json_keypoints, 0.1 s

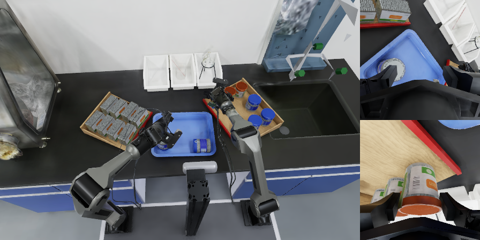R 599 -210 81, 58 -21 -79, 35 94 1, 67. L 348 98 207, 68 -12 -72, 53 -60 60, 84. Camera -174 33 1032, 55 -2 -83, -5 -100 -1
{"right": {"points": [529.6, -185.3, 175.8, 584.2, -251.0, 81.0, 614.2, -169.4, 81.6]}, "left": {"points": [266.9, 112.0, 293.8, 376.0, 67.0, 237.7, 320.7, 129.3, 176.0]}}

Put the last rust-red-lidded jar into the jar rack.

{"right": {"points": [530.5, -184.4, 170.5, 582.0, -256.4, 75.2, 616.7, -162.0, 75.7]}, "left": {"points": [242.2, 102.8, 268.6, 349.3, 61.9, 205.5, 301.3, 141.6, 158.5]}}
